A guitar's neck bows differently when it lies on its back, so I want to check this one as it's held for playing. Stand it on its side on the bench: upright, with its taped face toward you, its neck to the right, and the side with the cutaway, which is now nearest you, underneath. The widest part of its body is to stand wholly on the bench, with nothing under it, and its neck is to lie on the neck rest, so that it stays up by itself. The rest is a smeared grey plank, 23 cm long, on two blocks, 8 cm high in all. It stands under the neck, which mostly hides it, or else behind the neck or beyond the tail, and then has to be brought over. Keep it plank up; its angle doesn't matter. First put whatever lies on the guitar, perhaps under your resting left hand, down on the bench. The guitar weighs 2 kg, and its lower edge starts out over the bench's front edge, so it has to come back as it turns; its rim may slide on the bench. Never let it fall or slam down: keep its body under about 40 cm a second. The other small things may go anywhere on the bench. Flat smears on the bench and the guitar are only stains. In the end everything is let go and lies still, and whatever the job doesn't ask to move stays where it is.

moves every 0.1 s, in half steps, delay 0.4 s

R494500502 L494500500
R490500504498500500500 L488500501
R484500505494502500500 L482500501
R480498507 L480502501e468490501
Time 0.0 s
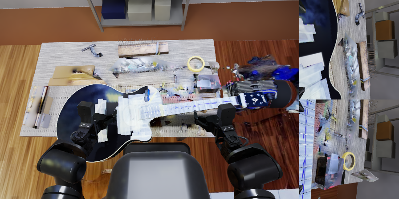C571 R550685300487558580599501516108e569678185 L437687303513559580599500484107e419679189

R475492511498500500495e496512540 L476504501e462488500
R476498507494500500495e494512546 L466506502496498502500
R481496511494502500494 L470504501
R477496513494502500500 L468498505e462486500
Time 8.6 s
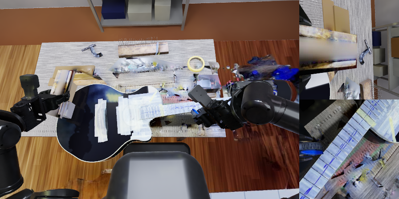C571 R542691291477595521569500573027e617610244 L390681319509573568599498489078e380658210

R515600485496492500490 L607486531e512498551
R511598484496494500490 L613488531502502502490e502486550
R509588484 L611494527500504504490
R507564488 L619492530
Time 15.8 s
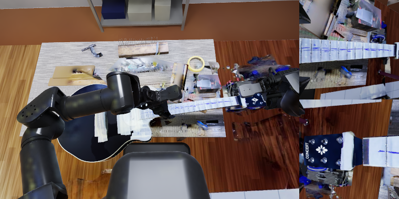C571 R618698314522598503488499599104e622614233 L514693302560580507511500401085e406636274

R496548498
R496530500
R496518498
R496508502500498500460
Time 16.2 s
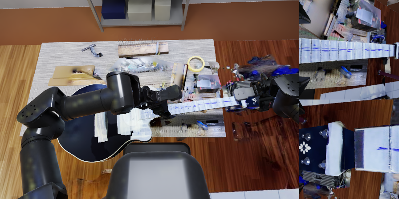C571 R617710315522598503488499599104e620617237 L514693302560580507511500401085e406636274

R496504502500498500460
R494502502500498500460
R494502502500500500460
R496504498498500500460
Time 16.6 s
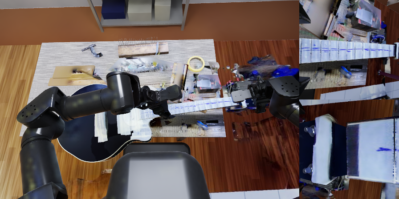C571 R618716315522597503488500599100e619618239 L514693302560580507511500401085e406636274

R496504498498500500460
R496504498498500500460
R496496498
R496490498
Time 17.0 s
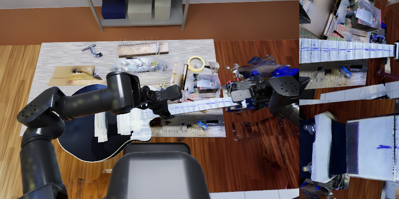C571 R618716315522597503488499599072e619618239 L514693302560580507511500401085e406636274

R494478498500498498490 L498508500
R494464502 L498514500
R494466506 L496534498500500498500
R494472508502498498490 L494550498500498496500
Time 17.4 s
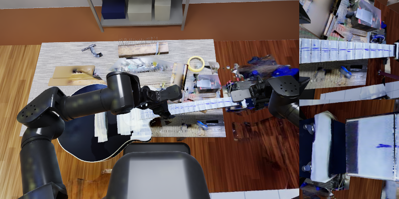C571 R618716315523597503488500599072e619618239 L514693302560580507511500401085e406636274

R496482510 L492556496
R496488510 L494552496
R496490508 L496536498
R496490508 L496524496
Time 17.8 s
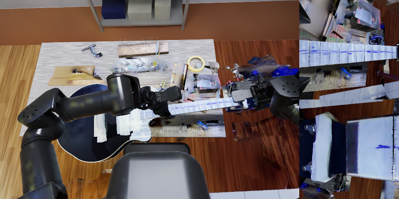C571 R617711313524597501488502599072e620617238 L515696302561579508511502401085e406637273

R496492508 L498512498498500500460
R496492510 L498508496498500500460
R496494508 L498506498498500500460
R498496506 L498504504500498500460
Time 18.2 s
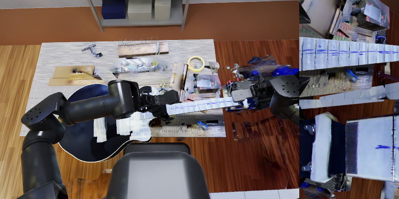C571 R617711313525597501488502599072e620617237 L514704302562578508512501401085e405641271

R498496504 L496504508502498500460
R498496504 L496504508502498500460
R498498504 L496504506502498500460
R498498502 L496506506
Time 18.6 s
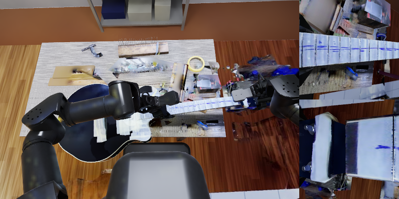C571 R617710314525597502487501599072e620617237 L514704301562578506511499401053e405641271

L496506506
L496504506
L496504506
L496506506
L496506506
L496506506
L496506506
L496506506
L496506506
L496506506
L496506506
L498506506
R498494502 L496502506
R498488502 L496498506
R496474502502500498490 L494490506500498498490
R496464502502500496490 L494484508502498496490
R492448506502500494490 L492476510502498494490
R492436508502500494490 L489468512502498494490
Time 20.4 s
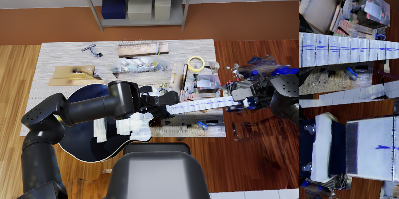C571 R617709314525597502487501599072e620616237 L514704301562578507511500401053e404641270

R489424514502500494490 L489462516502498492490
R487416515502500492490 L487456519502498492490
R485408521504500490490 L485452527504498490490
R483402525506502490490 L484448533504498490490
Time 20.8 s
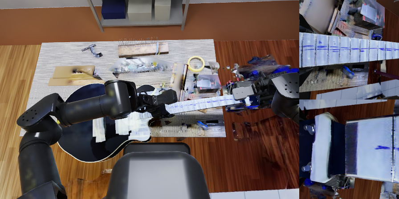C571 R616701314529596502487501599072e621615236 L513699301565576507511499401053e402640270

R481400531506502490490 L482448541506498490490
R480398535506500490490 L482446547506498490490e480492489
R478402537506500490490 L480448549506496490490e482494489
R476406537506500490490 L480450549507494488490
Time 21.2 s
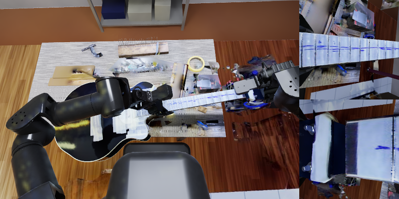C571 R614685316535594502487502599072e621611236 L511690302570571506511498401053e397637268

R474410537506500492490 L478452547508496490490
R474412537506500492490 L478452549508496492490
R476420535508500492490 L478458549508494492490
R478426533508500492490 L480462545508494492490
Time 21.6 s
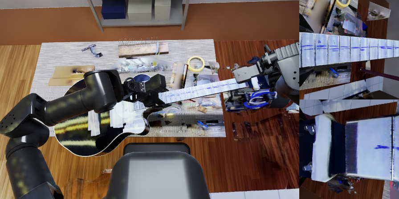C571 R610665322542591504487501599072e619607240 L509679308575566506510498400053e394634267

R485450521506500496490 L484474535508496494490
R485450523506500496490 L484474537508496496490
R481442527506500494490 L480470541508494494490
R485454521506500496490 L484476537508494496490
